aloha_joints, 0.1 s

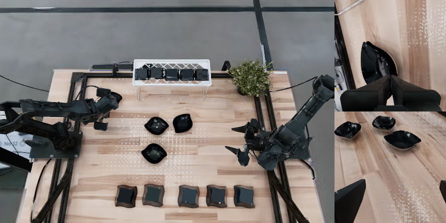R joints 47 34 15 -37 56 53, -2 -251 115, 35 79 -51, 91 -41 0, 79. L joints 28 71 22 -16 -29 -135, 178 286 40, 59 -10 -80, -79 14 -60, 2. Camera -303 10 1049, 41 0 -91, 0 -100 0
[0.482, 1.237, 0.384, -0.284, -0.513, -2.363, 0.03, 0.819, 0.591, 0.257, -0.650, 0.985, 0.923, 1.00]

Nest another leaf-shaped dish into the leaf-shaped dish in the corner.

[0.480, 1.242, 0.388, -0.285, -0.514, -2.366, 0.19, 0.819, 0.591, 0.257, -0.650, 0.985, 0.923, 1.00]
